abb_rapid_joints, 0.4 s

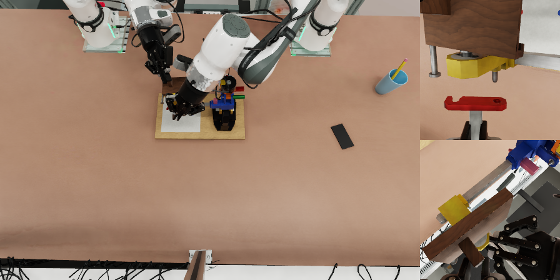R joints -30 -71 95 -139 162 172 142, 404 -125 284, 88 36 -32, -3 71 70, 16. L joints -41 30 -8 -95 -12 156 137, 527 -86 253, 22 -48 -85, -2 87 -49, 12. Camera 840 27 936, -32 0 -95, -1 100 0
T_ROB_R: MoveAbsJ [-30.3,-70.7,94.6,-139.0,162.4,171.5,142.0], vmax, fine, tool0;
T_ROB_R: g_MoveTo 15.5;
T_ROB_L: MoveAbsJ [-41.3,30.2,-7.8,-95.0,-12.3,155.8,136.7], vmax, fine, tool0;
T_ROB_L: g_MoveTo 11.8;

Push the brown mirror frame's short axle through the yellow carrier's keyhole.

T_ROB_R: MoveAbsJ [-30.1,-70.4,95.6,-140.8,163.5,169.2,142.3], vmax, fine, tool0;
T_ROB_R: g_MoveTo 0.4;
T_ROB_L: MoveAbsJ [-42.8,31.7,-6.8,-94.3,-11.0,156.5,135.3], vmax, fine, tool0;
T_ROB_L: g_MoveTo 0.2;
